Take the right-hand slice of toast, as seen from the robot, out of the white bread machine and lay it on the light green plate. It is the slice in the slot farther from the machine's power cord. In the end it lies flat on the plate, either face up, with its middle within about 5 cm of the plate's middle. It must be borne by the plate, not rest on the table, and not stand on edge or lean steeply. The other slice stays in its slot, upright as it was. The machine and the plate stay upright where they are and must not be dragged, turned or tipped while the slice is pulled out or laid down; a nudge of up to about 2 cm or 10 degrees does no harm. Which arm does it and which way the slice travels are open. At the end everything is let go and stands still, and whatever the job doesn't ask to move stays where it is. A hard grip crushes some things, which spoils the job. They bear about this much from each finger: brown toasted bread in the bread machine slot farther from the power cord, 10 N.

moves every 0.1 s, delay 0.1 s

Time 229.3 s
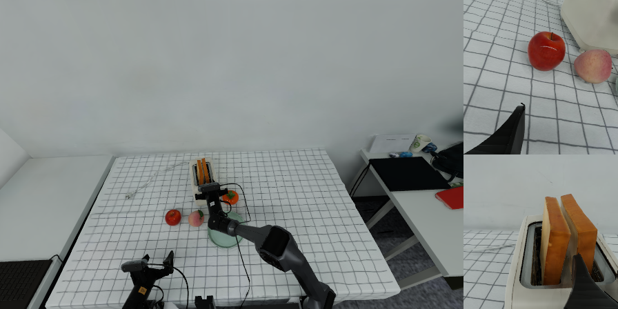C546 R467687392476512596597506524029 L424704316509541591597474502100

R496503506
R496503505
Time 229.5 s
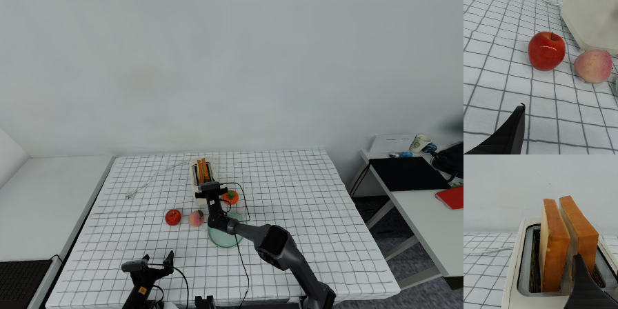C546 R467688394476512596597506523029 L424704316509541591597474502100

R495504505
R495504505
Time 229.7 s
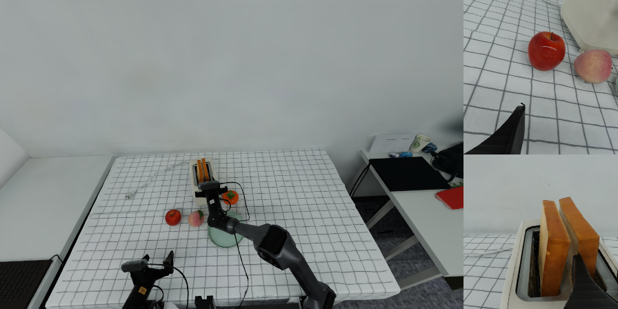C546 R467688395477511597597506523029 L424704316509541591597474502100

R495505506
R495505506
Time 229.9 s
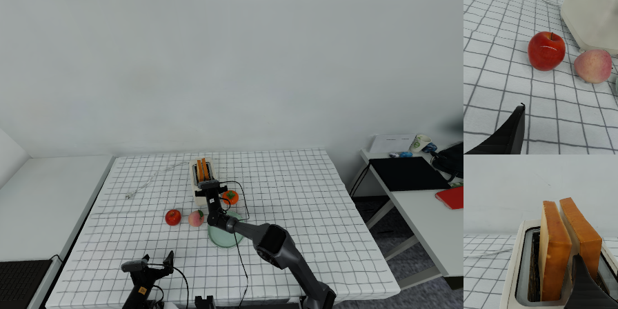C546 R466688396477511597597506523029 L424704316509541591597474502100

R495505505
R496504502
